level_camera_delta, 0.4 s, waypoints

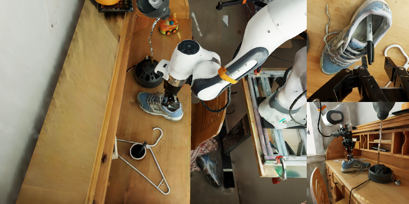R 49 880 451, -17 99 -4, 25 0 -97, 30. Camera 1052, -2 90 44, 100 2 0

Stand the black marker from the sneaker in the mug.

R487552500501502500501
